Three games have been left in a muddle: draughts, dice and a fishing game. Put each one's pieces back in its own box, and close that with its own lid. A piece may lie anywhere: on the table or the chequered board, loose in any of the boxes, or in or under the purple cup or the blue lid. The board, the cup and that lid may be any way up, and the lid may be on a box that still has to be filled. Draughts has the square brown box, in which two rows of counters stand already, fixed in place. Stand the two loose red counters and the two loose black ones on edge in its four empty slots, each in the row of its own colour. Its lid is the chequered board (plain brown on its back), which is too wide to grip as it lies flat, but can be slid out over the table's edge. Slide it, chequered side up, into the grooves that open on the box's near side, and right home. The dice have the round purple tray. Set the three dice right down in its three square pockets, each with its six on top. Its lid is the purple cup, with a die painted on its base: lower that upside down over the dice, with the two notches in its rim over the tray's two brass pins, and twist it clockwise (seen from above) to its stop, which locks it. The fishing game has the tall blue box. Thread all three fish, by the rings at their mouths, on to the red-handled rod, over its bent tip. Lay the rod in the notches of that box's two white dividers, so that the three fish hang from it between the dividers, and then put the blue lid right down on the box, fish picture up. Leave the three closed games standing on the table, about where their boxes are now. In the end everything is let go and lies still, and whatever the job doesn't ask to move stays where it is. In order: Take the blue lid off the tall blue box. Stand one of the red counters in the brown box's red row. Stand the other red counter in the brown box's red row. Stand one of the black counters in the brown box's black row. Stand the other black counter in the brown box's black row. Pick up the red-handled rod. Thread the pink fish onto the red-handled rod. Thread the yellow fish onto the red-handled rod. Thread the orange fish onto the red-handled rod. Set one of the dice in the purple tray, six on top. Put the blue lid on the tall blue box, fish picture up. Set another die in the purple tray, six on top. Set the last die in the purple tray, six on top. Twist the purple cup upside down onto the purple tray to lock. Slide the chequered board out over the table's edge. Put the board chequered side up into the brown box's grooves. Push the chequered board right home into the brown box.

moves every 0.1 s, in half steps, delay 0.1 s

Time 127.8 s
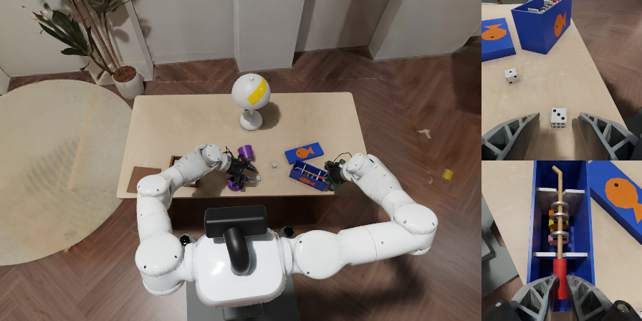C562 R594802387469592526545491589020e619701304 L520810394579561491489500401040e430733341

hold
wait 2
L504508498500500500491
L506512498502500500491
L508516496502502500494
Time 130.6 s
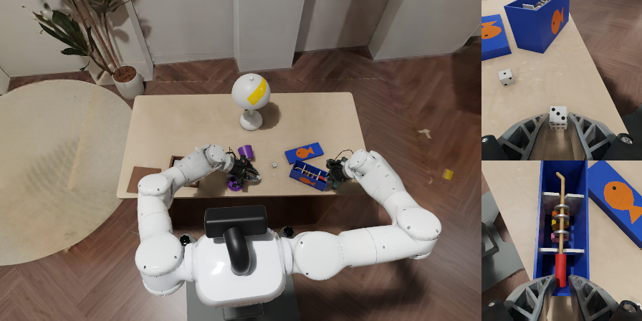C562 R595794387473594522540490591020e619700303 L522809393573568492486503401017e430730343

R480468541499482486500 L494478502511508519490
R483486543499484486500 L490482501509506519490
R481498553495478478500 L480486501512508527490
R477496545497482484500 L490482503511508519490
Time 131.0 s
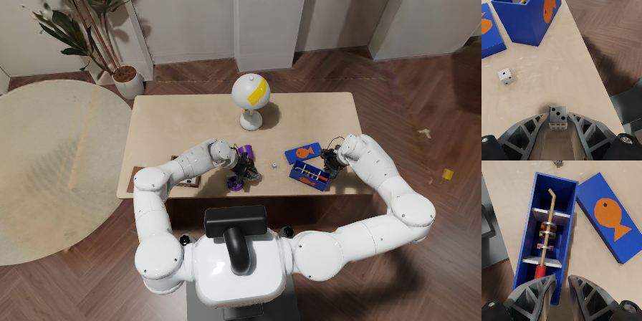C562 R591789398483597517524488596020e615696314 L519806393560580493479507403017e429723345

R481504543495484484500 L488482503511508519490
R481514553493480480500 L478488499514508527490
R475508543497482484500e464504558 L490484497511508519490
R484516539497482484500e463512552 L490486497511508519490
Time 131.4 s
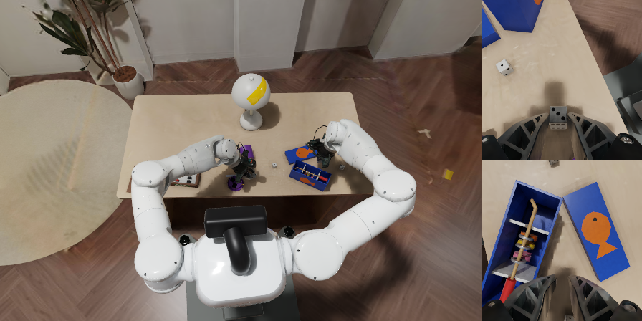C562 R587790408494599512509488599020e606694330 L516803393546589497472512405017e430716347

R479524551495478480500 L478490499512510527490
R476518541495482486500 L490486497509510519490
R482524537495484486500 L488488499511508519490
R485534547495480478500 L476490499514508527490
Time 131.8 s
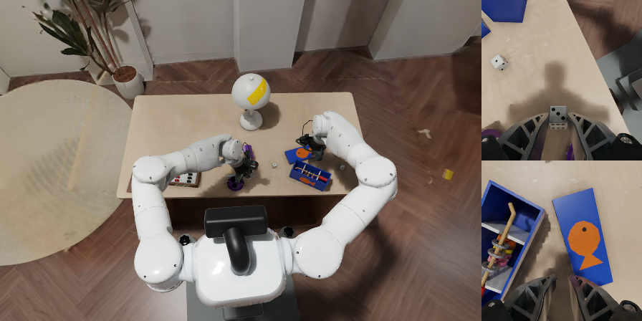C562 R583793417505599510494491599020e596696341 L511802393531595502464514408017e432710349

R480528535495482484500 L488490497509508521490
R488536527495482484500 L486490497509510521490
R494550536495478478500 L476492501514510527490
R482540525495484484500 L486492499511508519490
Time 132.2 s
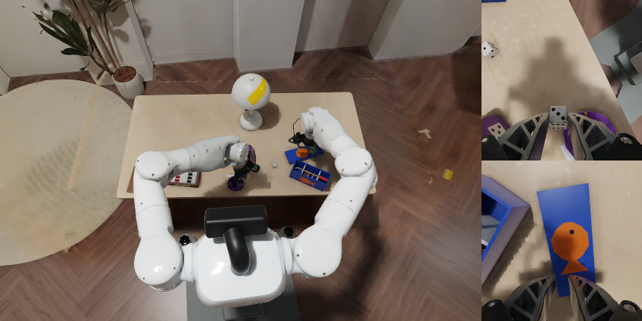C562 R579800425517598508479495598020e584701349 L508801392515598508456514411017e435705351

R495548512495488486500 L486492497509508519490
R505564512497484484500 L474494498512508527490
R498556506497486488500 L486492497511508521490
R502524498498494496500 L484494497511510521490
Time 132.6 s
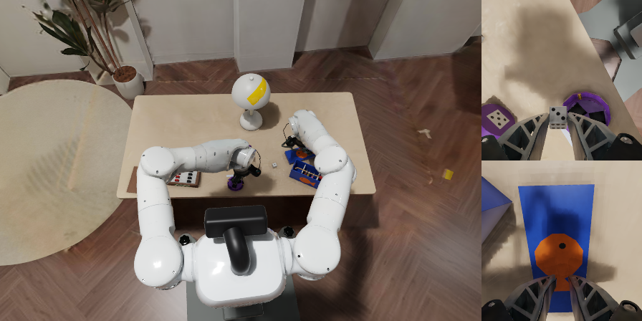C562 R579809427525597508471499596020e576707353 L504800392501599515449513415017e441701352

R504504500 L474496500514510529490
L474496496516512533490
L472498496516512533490
L470500496516512533490
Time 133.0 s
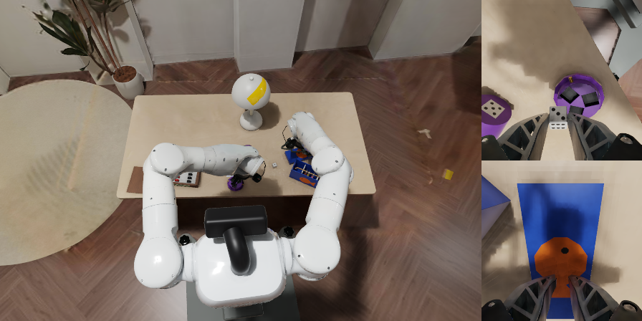C562 R580810427525597508471499596020e575708354 L499800391483595525441510420017e448697353

L472502496516514535490
L476508497516514535490
L478512499516512533490
L486508501509506519490
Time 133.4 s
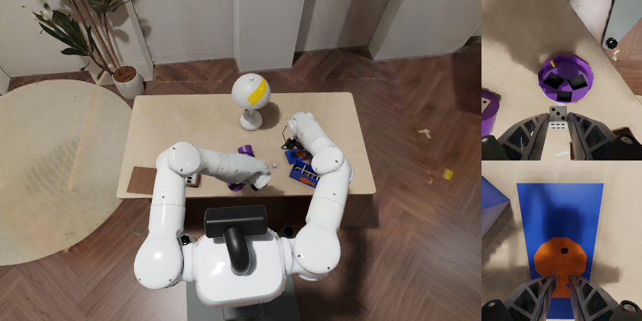C562 R580810427524597508470499595020e575708354 L495802390464585538432504426017e458695352

L492508504505502510490
L494512504506502508490
L498516498504504508490
L498516500504502506490
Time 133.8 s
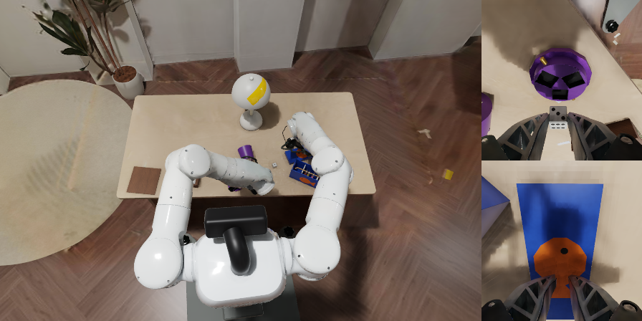C562 R580810427524597509470499595020e575708354 L494804391459581542430501428017e465697352

L498514502504502506490
L498514500504502506490
L498508500
L498504500
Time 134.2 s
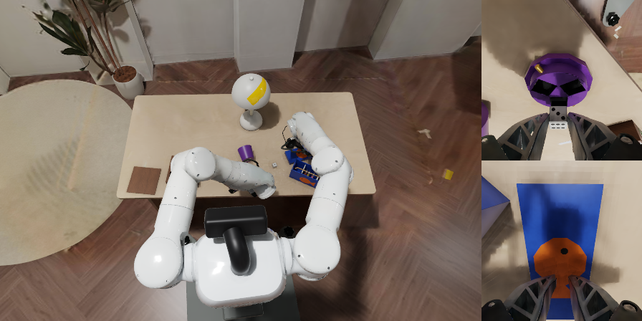C562 R580810427524597509470499595020e575708354 L493806390457579543429500429017e467699351

hold
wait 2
L498504502484500501490
L498510502468500500490
L500508508480498499490
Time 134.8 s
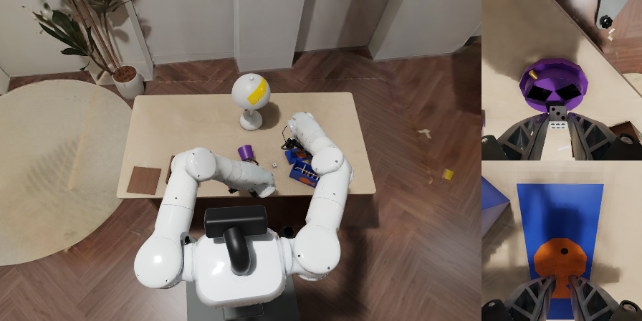C562 R580810427524597508470499595020e575708354 L493808390457583534429491430017e467699351

L500508506
L502510498
L502506502
L500504504504500500490
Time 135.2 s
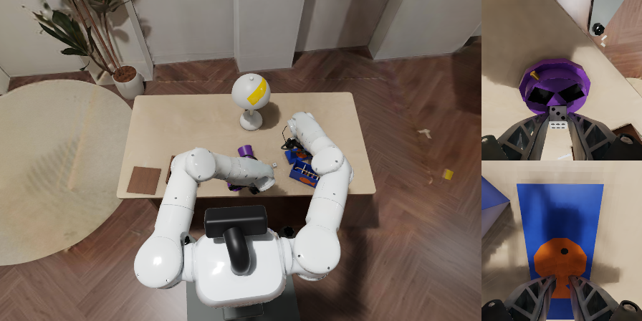C562 R580810427524597508470499595020e575708354 L493809391457584532430490430017e467701351

L500502504508500500490e492512502
L500506498516500501490e494516502
L501510490522500497490
L503508490514502499490
